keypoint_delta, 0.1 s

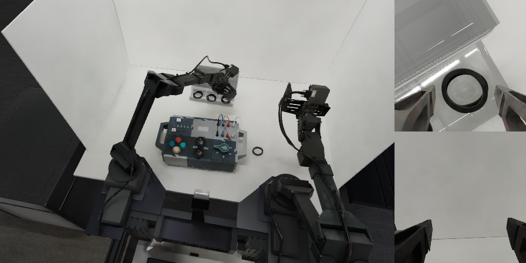R 353 603 584, 12 3 99, 99 6 -12, 67. L 140 897 823, 31 91 28, 70 -2 -72, 54. Camera 976, 0 83 56, 100 0 0

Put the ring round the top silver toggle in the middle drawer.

R500500500500499500500499500 L501486501498500507504499500
